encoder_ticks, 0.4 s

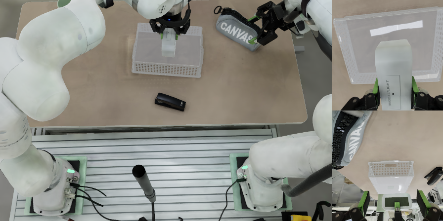R joints 9 -18 -17 -137 36 115 74, 455 -343 188, 6 58 -82, -99 10 0, 82. L joints -49 18 5 -93 -1 111 -36, 461 -52 163, 0 0 -100, -10 -99 0, 48. Camera -182 -28 1085, 35 -1 -94, -2 -100 0
2154,1848,1852,489,2456,3358,2890,82,1491,2248,2104,993,2036,3310,1639,48

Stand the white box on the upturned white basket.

2154,1848,1852,489,2456,3358,2890,82,1487,2369,2096,1135,2028,3286,1624,8
